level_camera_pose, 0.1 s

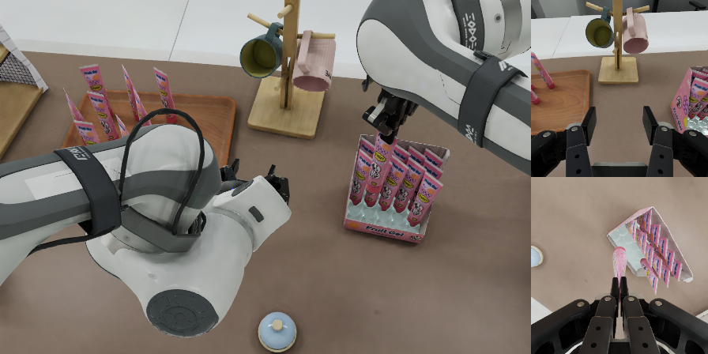R 189 574 480, 2 100 -3, 75 0 66, 5. L -22 629 454, 19 48 86, 98 1 -22, 57. Camera 851, -1 82 57, 100 1 0
R547643370502600497575500566005 L494657363519548586598501478057

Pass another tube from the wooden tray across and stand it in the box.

R556649368502600499573499568000 L486660367515547587599500483058
